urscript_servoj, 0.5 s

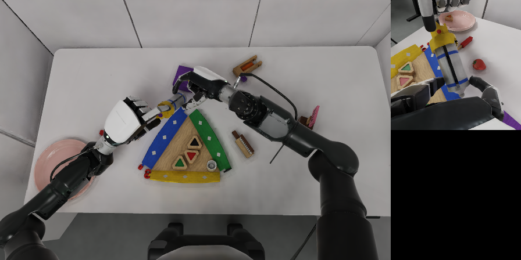R joints -50 -23 57 14 22 19 6, 491 56 118, -36 72 -59, 88 47 4, 41, tips -12 122 172, -10 186 169, -14 119 104, -35 126 109, -55 129 107. L joints -24 46 -50 0 48 -11 41, 425 102 163, 48 -68 -56, 24 -51 83, 54, tips 4 112 177, 2 188 172, 10 120 106, 31 124 110, 49 127 105. Camera 150 -7 849, 32 2 -95, -2 -100 -3
servoj([-0.8718, -0.3983, 0.9908, 0.2487, 0.3826, 0.3310, 0.0981]) # right
rq_move(146) # right
set_thumb([-0.012, 0.122, 0.172]) # right
set_index([-0.010, 0.186, 0.169]) # right
set_middle([-0.014, 0.119, 0.104]) # right
set_ring([-0.035, 0.126, 0.109]) # right
set_little([-0.055, 0.129, 0.107]) # right
servoj([-0.4147, 0.7946, -0.8674, -0.0060, 0.8445, -0.2001, 0.7183]) # left
rq_move(112) # left
set_thumb([0.004, 0.112, 0.177]) # left
set_index([0.002, 0.188, 0.172]) # left
set_middle([0.010, 0.120, 0.106]) # left
set_ring([0.031, 0.124, 0.110]) # left
set_little([0.049, 0.127, 0.105]) # left

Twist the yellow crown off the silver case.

servoj([-0.8719, -0.3981, 0.9912, 0.2520, 0.3818, 0.3255, 0.0995]) # right
rq_move(255) # right
servoj([-0.4347, 0.7951, -0.8952, 0.0133, 0.8393, -0.1950, 0.7376]) # left
rq_move(255) # left
set_thumb([0.003, 0.124, 0.174]) # left
set_index([0.001, 0.176, 0.171]) # left
